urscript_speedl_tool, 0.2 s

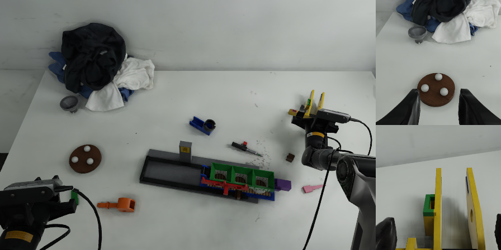R 440 724 564, 30 21 93, 95 -1 -30, 71. L -293 519 214, -12 40 91, 99 4 12, 29. Camera 774, 0 82 57, 100 0 0

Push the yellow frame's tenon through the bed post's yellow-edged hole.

speedl(in_tool([-0.005, -0.001, 0.028, -0.02, 0.00, 0.02]), a=5) # right
rq_move(72) # right
speedl(in_tool([0.000, 0.000, 0.000, 0.00, 0.00, 0.00]), a=5) # left
rq_move(180) # left
